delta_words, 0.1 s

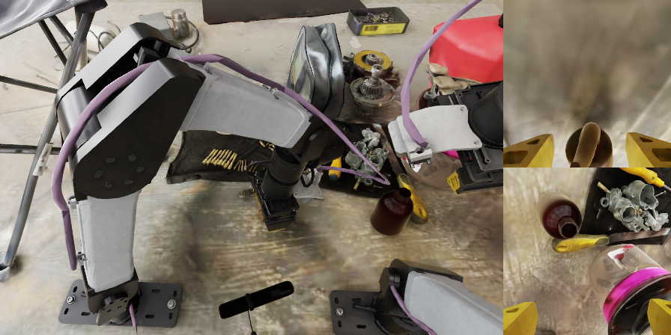R 267 295 247, 7 95 32, -11 -31 94, 68. L 27 513 271, -18 98 -5, 29 0 -96, 44. Camera 533, -1 80 60, 100 1 0

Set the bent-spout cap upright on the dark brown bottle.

R close 1 L left 2 down 3 near 1 tipaway 0 close 1
